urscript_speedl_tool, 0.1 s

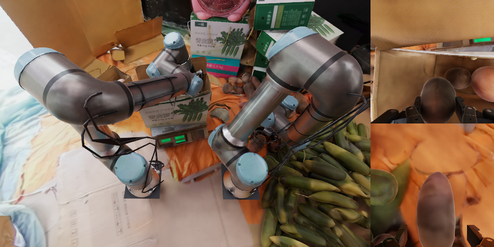R 415 1048 458, -14 98 -15, -75 0 66, 87. L 26 802 645, 27 96 4, -95 27 -16, 54. Camera 1128, -2 88 47, 100 2 0

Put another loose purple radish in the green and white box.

speedl(in_tool([0.002, -0.001, 0.010, 0.00, 0.00, 0.00]), a=5) # right
rq_move(0) # right
speedl(in_tool([0.000, 0.003, 0.006, 0.00, 0.00, 0.00]), a=5) # left
rq_move(215) # left
